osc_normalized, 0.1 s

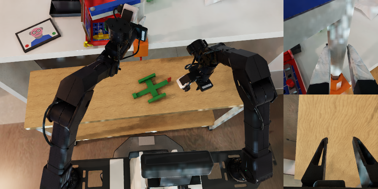R 363 -209 -90, -1 2 -100, 94 35 -1, 39. L 538 28 147, 88 -45 -13, -45 -89 -1, 24. Camera 6 55 705, 38 -3 -93, -6 -100 0

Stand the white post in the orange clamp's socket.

[0.000, 0.000, 0.000, 0.000, 0.000, 0.000, 0.25, 0.002, 0.002, -0.028, 0.000, 0.000, 0.000, 1.00]
